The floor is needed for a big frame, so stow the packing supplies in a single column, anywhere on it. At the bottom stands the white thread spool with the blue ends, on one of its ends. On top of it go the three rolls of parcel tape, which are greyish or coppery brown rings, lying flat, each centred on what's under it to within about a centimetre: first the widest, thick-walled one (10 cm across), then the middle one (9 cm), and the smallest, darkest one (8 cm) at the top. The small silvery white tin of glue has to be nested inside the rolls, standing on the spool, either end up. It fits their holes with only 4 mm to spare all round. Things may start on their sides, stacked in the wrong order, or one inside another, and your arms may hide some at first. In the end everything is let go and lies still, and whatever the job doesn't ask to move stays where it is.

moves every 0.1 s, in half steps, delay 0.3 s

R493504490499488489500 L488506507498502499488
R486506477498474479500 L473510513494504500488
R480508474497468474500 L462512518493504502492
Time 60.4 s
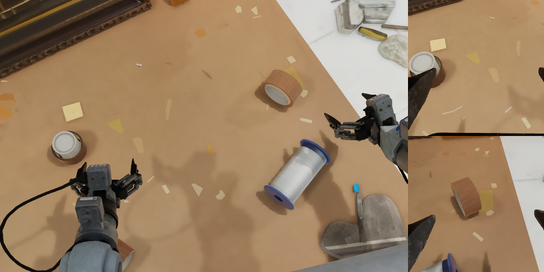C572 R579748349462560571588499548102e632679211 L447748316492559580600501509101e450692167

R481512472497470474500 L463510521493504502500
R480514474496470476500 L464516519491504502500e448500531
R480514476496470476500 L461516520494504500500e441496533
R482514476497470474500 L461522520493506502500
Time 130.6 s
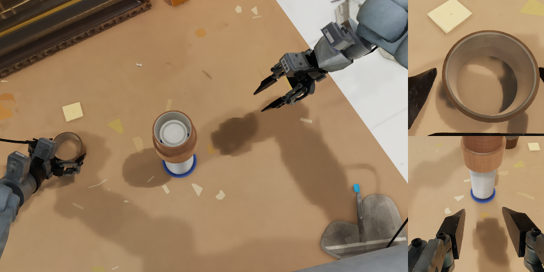C572 R529735343431567473463500593042e630655294 L411795338527570566592501461101e404674232

hold
hold
hold
hold
hold
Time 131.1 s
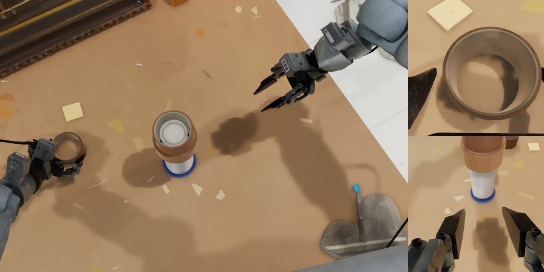C572 R529735343431567473463500593042e630655294 L411796338527570566592501461101e404675232

hold
L500500500500500500460
L500500500500500500460
L500500500500500500460
L500500500500500500460
L500500500500500500460
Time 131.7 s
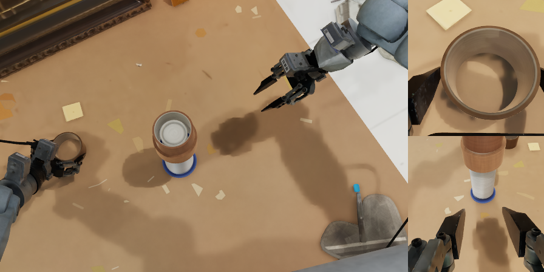C572 R529735343431567473463500593042e630655294 L411796338527570566592501461086e404675232

L500500500500500500460
L502466501
L506432500
L517402505
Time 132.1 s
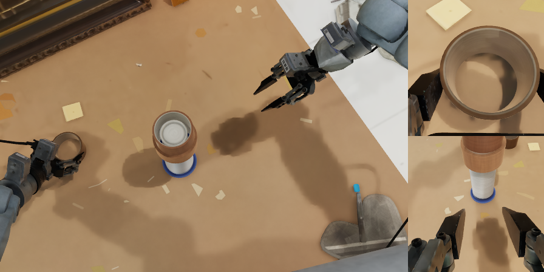C572 R529735343431567473463500593042e630655294 L411796338527570566592501461081e403674232

L535390510
L552384508
L557384505
L567388504
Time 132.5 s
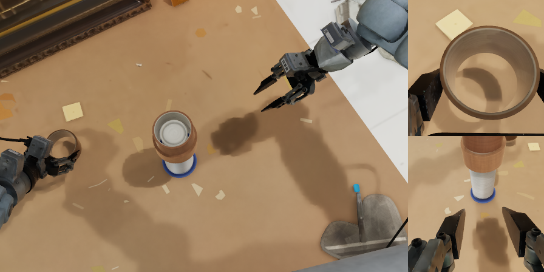C572 R529735343431567473463500593042e630655294 L411784336526571565592502462081e396665226

L570390503e480458461
L577396499e485466465
L580400497
L587406493
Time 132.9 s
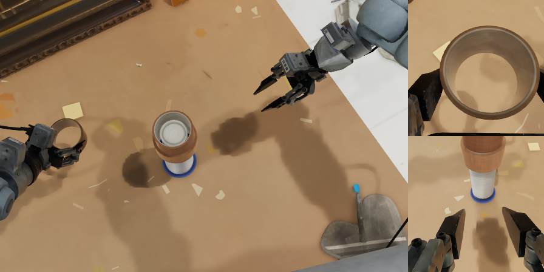C572 R529735343431567473463500593042e630655294 L421763336526571565592502462081e389654218

L589408494
L593412495
L595416495
L600424493
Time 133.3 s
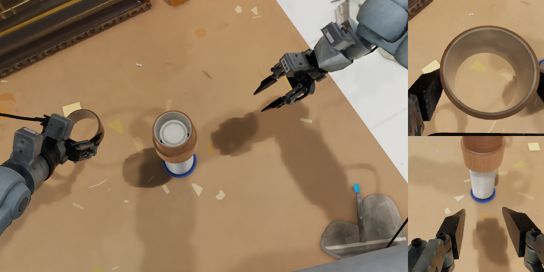C572 R529735343431567473463500593042e630655294 L435745334526571565592501462081e387648213

L604428494
L597446494
L585458495
L562472494
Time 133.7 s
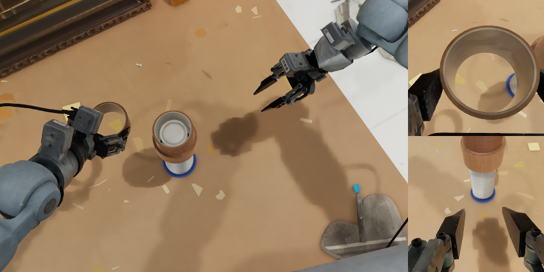C572 R529735343431567473463500593042e630655294 L453731332526571566593501462081e386647213

L559478496
L552486498
L547490496
L535500495
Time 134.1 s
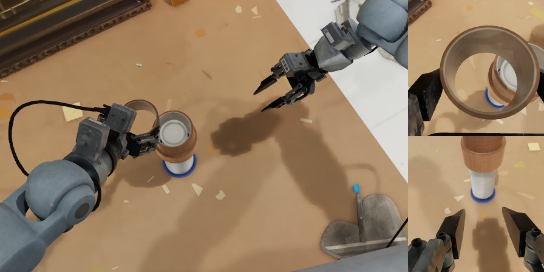C572 R529735343431567473463500593042e630655294 L468724331527570566592501461081e388652217

L528506495e504502524
L524506494e501496525
L519500499
L513498499
